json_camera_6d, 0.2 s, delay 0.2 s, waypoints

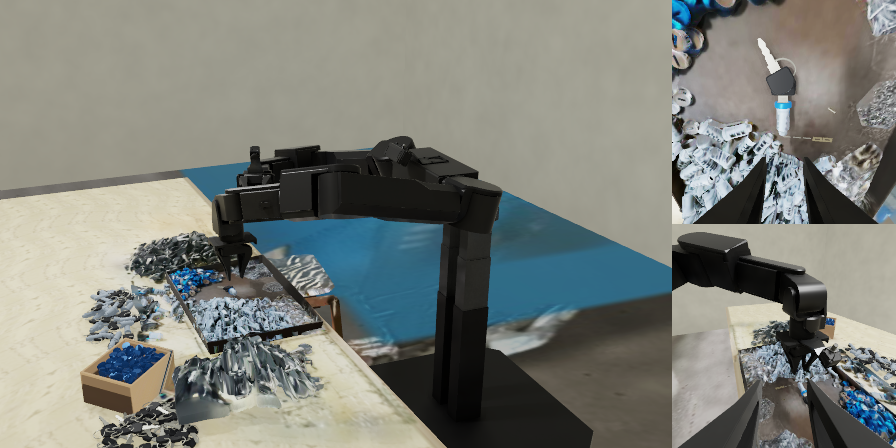R -210 -75 1966, 3 33 -95, -100 2 -3, 35. L -240 119 1815, 3 95 31, 90 -16 40, 28. Base. Camera 802, 0 -94 -34
{"right": {"position": [-0.210, -0.075, 1.966], "rotation": [-0.006, -0.945, -0.326, -0.999, 0.016, -0.031], "gripper": 0.035}, "left": {"position": [-0.240, 0.119, 1.815], "rotation": [-0.429, -0.269, 0.863, 0.903, -0.160, 0.399], "gripper": 0.028}, "base": [0.000, 0.000, 0.000]}

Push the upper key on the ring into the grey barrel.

{"right": {"position": [-0.211, -0.074, 1.967], "rotation": [-0.006, -0.943, -0.332, -0.999, 0.016, -0.029], "gripper": 0.036}, "left": {"position": [-0.234, 0.086, 1.780], "rotation": [-0.438, -0.365, 0.821, 0.899, -0.161, 0.408], "gripper": 0.028}, "base": [0.000, 0.000, 0.001]}
